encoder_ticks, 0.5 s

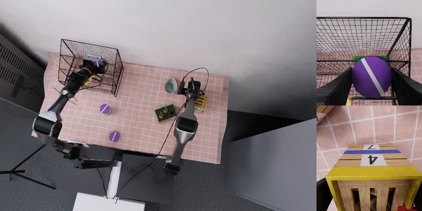R joints -9 120 -91 -6 65 -86, 407 -370 70, -2 -13 -99, 99 -16 0, 99. L joints -11 99 -79 6 26 -13, 489 212 232, 73 -5 -68, -6 -100 0, 59. Camera -6 -209 1212, 29 4 -96, 14 -99 1
1948,3418,1017,1978,2784,1068,99,1918,3173,1145,2119,2349,1899,59

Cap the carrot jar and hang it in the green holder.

1948,3418,1017,1978,2784,1068,100,1914,3184,1167,2138,2326,1887,17
